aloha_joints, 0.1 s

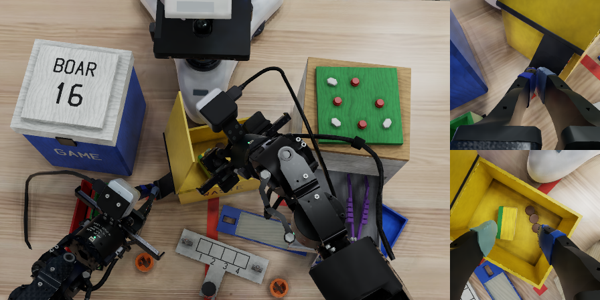R joints 24 13 -35 77 22 13 -47, 343 -10 102, 40 39 -83, 70 -71 0, 41. L joints -2 -30 37 66 -19 -8 -18, 284 97 51, 74 -52 -42, -58 -82 0, 0. Camera 58 -25 903, 33 1 -94, 4 -100 0
[-0.038, -0.517, 0.640, 1.156, -0.329, -0.135, -0.320, 0.00, 0.415, 0.235, -0.619, 1.349, 0.383, 0.221, -0.822, 0.41]

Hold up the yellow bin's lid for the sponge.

[-0.038, -0.517, 0.640, 1.155, -0.329, -0.135, -0.320, 0.00, 0.393, 0.251, -0.606, 1.434, 0.381, 0.175, -0.894, 0.37]
